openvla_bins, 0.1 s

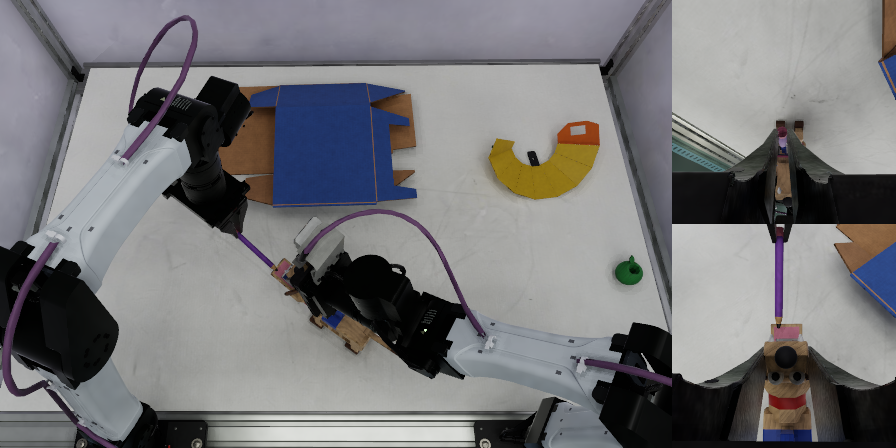R -56 71 768, -76 -36 54, 59 -73 34, 32. L -161 5 789, -8 40 91, 60 -72 37, 8. Camera 869, -1 -42 -91

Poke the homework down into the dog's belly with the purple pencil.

128 128 128 128 128 128 75 130 130 129 129 129 128 0
